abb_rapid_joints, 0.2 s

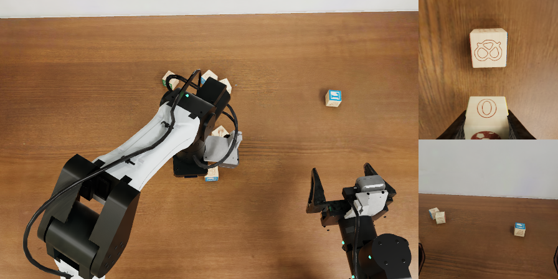R joints 4 1 1 -4 0 0, 244 -228 184, 99 7 -9, 7 -100 2, 100. L joints -33 114 84 -61 -1 56, 305 53 66, -2 1 -100, -100 -3 2, 30. Camera 18 45 888, 39 -4 -92, -3 -100 3
T_ROB_R: MoveAbsJ [3.5,0.7,1.2,-4.0,0.4,-0.3], vmax, fine, tool0;
T_ROB_R: g_MoveTo 99.8;
T_ROB_L: MoveAbsJ [-33.3,114.1,83.6,-61.5,-0.5,55.9], vmax, fine, tool0;
T_ROB_L: g_MoveTo 30.2;

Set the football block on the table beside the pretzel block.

T_ROB_L: MoveAbsJ [-33.6,114.4,82.5,-59.9,-0.6,55.6], vmax, fine, tool0;
T_ROB_L: g_MoveTo 19.4;
